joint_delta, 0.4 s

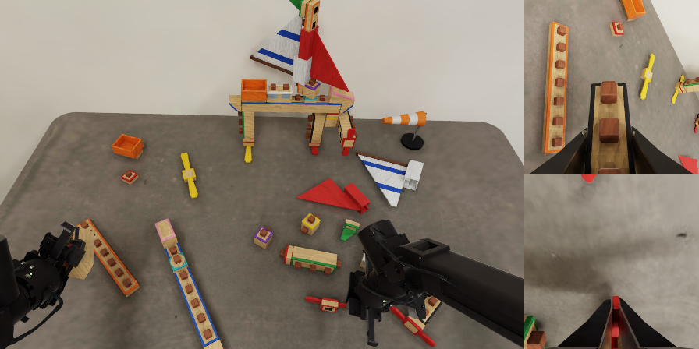R joints 21 90 49 -39 -12 121, 255 -168 22, 5 24 -97, -99 17 -1, 5. L joints 11 45 39 -31 11 -51, 276 320 184, 78 -3 -62, 52 -53 67, 31. Camera 6 11 716, 65 0 -76, 2 -100 1

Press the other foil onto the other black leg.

R468434513447492410495 L420640605523418509469
